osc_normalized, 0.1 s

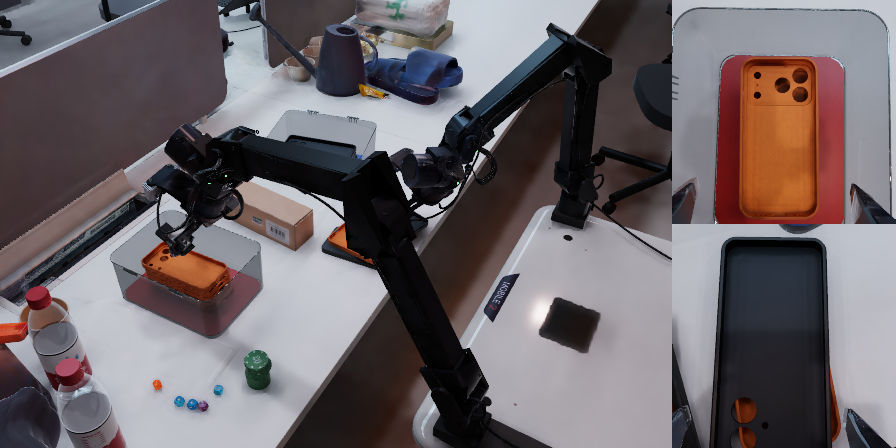R 286 -79 53, 54 -15 -83, -25 -97 1, 88. L 525 287 144, 48 3 -88, 6 -100 0, 87. Camera -120 866 853, 40 -66 -63, -85 -52 0

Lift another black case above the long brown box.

[0.000, 0.000, -0.025, 0.004, -0.005, -0.002, -1.00, -0.039, -0.055, 0.018, -0.059, 0.029, -0.016, -1.00]
